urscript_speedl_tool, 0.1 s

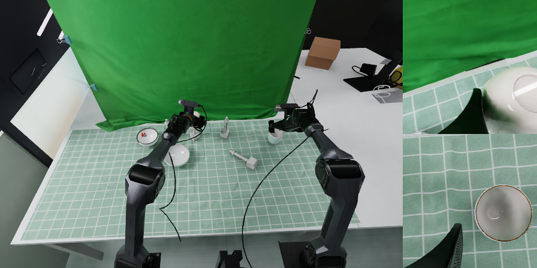R 368 725 621, 0 89 47, 100 0 0, 99. L -49 695 672, 22 63 75, 96 1 -29, 67. Camera 855, -2 77 63, 100 2 0

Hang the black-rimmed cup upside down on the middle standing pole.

speedl(in_tool([0.000, 0.000, 0.000, 0.00, 0.00, 0.00]), a=5) # right
rq_move(0) # right
speedl(in_tool([-0.029, 0.000, 0.024, 0.00, 0.00, 0.00]), a=5) # left
rq_move(97) # left
